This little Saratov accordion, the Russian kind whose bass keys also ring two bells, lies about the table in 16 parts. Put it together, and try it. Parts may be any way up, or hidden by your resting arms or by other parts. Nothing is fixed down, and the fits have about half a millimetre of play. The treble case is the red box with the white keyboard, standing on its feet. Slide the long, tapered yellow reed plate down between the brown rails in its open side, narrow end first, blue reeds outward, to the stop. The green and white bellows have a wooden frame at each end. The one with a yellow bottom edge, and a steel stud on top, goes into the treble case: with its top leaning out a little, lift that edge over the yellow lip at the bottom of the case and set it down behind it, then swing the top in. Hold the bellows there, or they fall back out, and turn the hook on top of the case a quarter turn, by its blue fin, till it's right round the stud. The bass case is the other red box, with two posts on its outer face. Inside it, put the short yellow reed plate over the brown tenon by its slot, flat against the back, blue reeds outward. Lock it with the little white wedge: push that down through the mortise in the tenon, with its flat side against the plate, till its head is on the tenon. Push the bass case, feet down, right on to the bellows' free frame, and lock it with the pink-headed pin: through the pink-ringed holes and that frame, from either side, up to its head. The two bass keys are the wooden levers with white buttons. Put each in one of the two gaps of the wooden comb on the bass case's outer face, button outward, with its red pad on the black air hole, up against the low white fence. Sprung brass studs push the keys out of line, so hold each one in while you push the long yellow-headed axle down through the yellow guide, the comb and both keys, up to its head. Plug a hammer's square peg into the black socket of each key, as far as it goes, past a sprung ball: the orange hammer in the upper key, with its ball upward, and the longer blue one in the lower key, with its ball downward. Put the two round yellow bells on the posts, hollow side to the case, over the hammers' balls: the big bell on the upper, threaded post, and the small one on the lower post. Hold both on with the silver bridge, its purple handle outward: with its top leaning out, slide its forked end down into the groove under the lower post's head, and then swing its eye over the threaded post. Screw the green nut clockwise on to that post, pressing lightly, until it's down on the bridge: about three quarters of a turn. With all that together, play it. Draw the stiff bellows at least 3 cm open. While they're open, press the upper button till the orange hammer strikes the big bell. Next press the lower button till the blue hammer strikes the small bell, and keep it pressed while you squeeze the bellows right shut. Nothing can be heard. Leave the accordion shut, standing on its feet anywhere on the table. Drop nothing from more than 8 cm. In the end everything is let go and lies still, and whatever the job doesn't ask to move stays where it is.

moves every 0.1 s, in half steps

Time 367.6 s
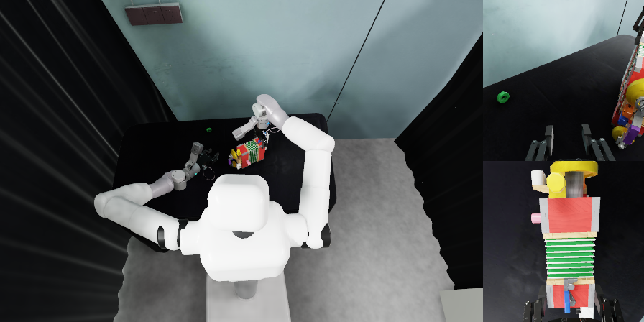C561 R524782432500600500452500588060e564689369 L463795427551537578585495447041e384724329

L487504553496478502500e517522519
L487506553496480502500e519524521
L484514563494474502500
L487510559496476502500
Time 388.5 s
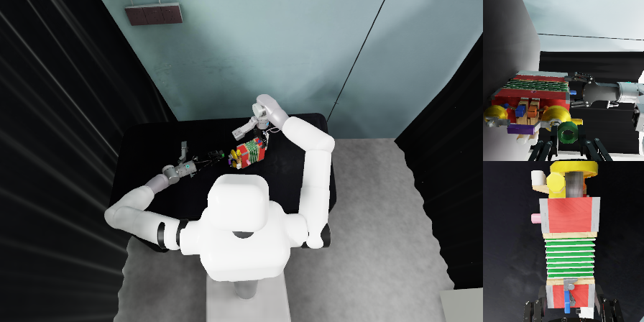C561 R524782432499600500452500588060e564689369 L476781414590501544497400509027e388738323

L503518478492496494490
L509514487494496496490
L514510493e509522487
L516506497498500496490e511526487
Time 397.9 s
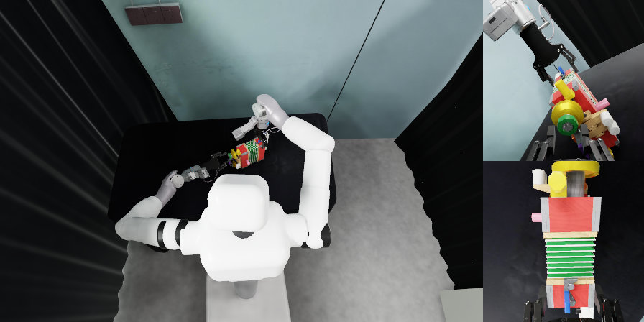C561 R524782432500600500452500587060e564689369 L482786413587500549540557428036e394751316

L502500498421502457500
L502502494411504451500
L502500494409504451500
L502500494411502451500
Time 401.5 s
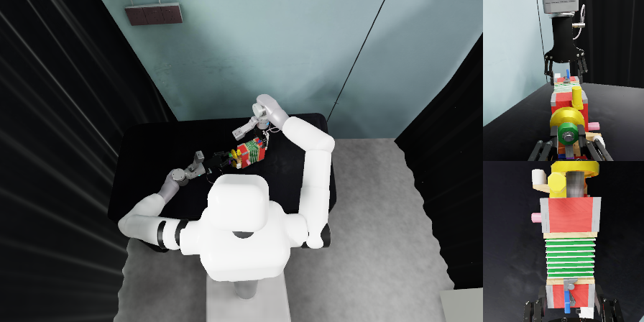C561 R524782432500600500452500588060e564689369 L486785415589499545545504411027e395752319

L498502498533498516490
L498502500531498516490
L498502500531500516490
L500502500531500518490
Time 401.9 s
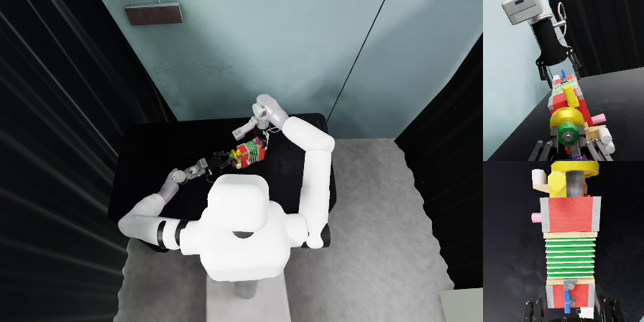C561 R524782432500600500452500588060e564689369 L486785414589499545543532416027e395752319

L502502502531500518490
L502500502531500516490
L500500502533500516490
L496500500533498516490
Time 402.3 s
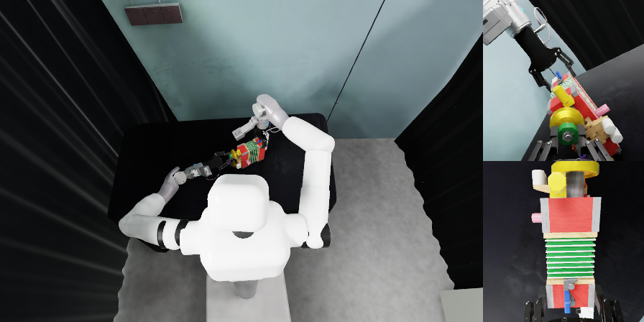C561 R524782432500600500452500588060e564689369 L486785414589500545536560428028e396752319

L500500500500500500490
L500500500500500500490
L500500500510500505490
hold
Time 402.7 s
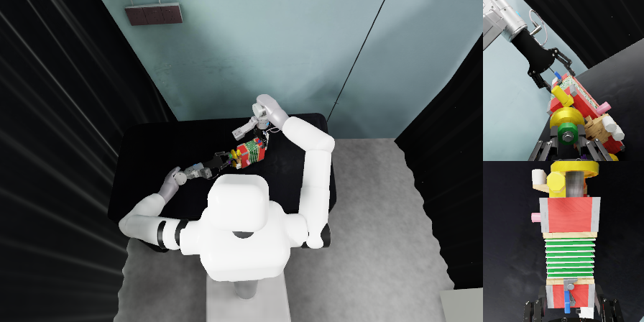C561 R524782432500600500452500588060e564689369 L486785414589500545535563431027e396752319

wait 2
L494500496
L488500493
L481500491
R504500504 L479500491
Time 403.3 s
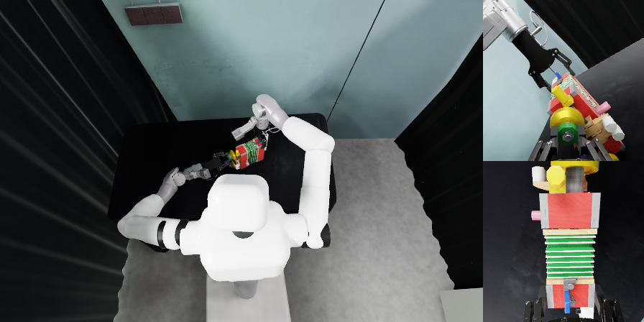C561 R523782432499600500451500587060e564689369 L484785413589499545536563431027e395751318

R504500504 L479500491
R504500504 L479500491
R504500504 L479500491
R504500504 L479500491
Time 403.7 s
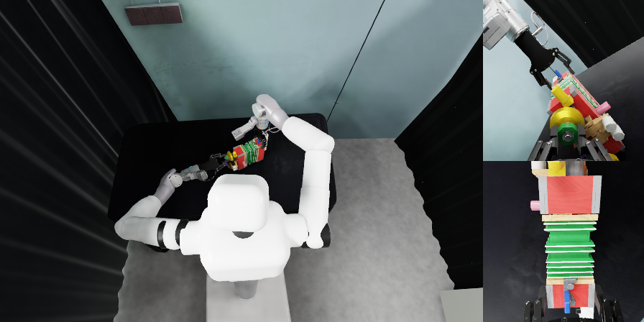C561 R523782432499600500451500587060e564689369 L480785412589499545536563431027e393750316

R504500502 L486500495
L488500495
L486500493
L486500493
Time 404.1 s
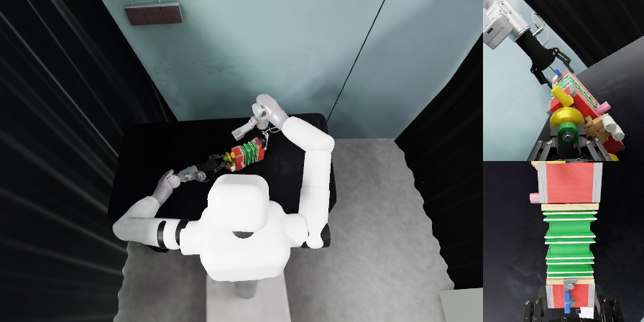C561 R523782432499600500451500587060e564689369 L479785411589499545536563431027e392749315

L488500495
L488500495
L492500496
L494500498
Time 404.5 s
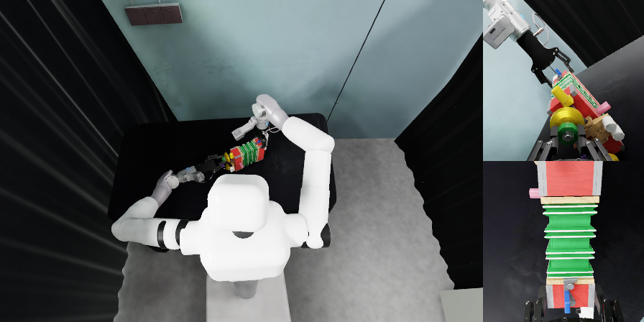C561 R523782432499600500451500587060e564689369 L477785410589499545536563431027e391749315

L496500500
L496500500
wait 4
L496500500500500500514
L496500500500500500508
L496500500500500500505
hold
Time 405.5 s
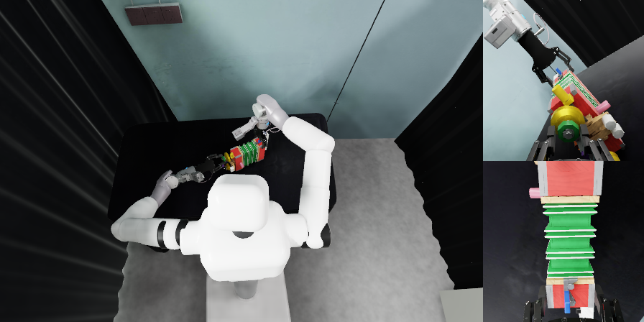C561 R524782432499600500452500587060e565689369 L477785410589499545536563431035e391748314

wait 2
L475502485
L448502473498500500500
L453522457490498503466
L473536444484498503466
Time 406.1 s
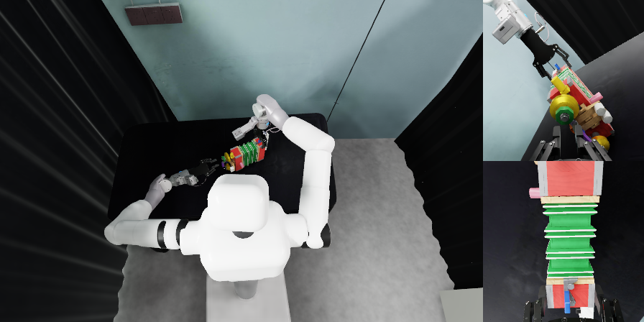C561 R524782432499600500452500587060e565689369 L469787404589502546536560429011e387745310

L489532453486500501479
L520530473488500501500
L545528485490500501500
L553524485490500499500
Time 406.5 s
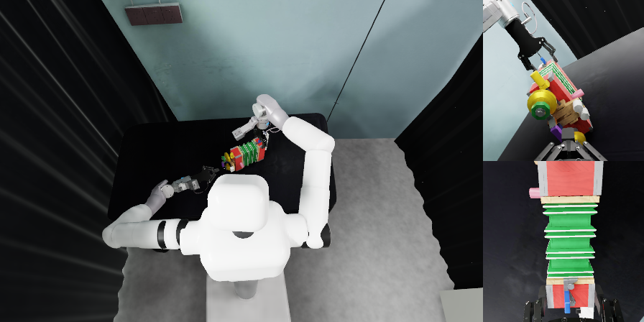C561 R524782432499600500452500587060e565689369 L471793399589506546535555425000e387744308

L539518490492500498500
L534510498
L530506504
L526502506498500500500
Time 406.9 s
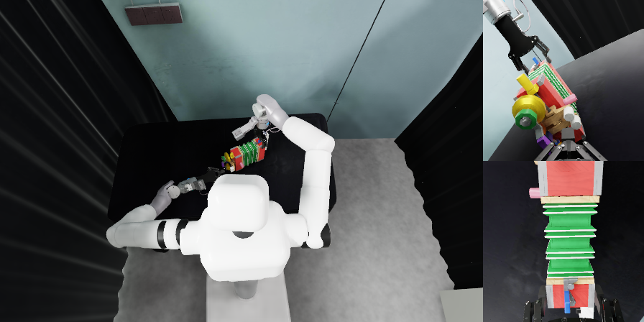C561 R524782432499600500452500587060e565689369 L478795399588508546536552423000e389747309

L520502507
L520498505
L520500503498500500500
L518500503
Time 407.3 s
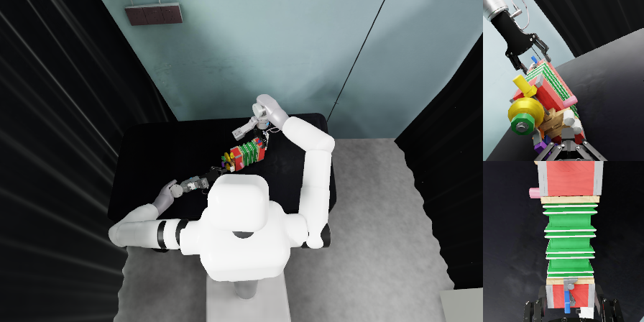C561 R524782432499600500452500587060e565689369 L481796400588509547536552422000e390748309

L518498503
L516500503498502498500
L510500499
L504500500
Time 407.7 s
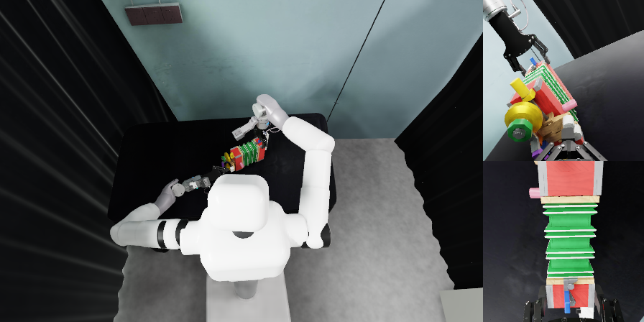C561 R524782432499600500452500587060e565689369 L483796401588509546536551422000e391749310

hold
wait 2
L506500502
L510500503
L510500505
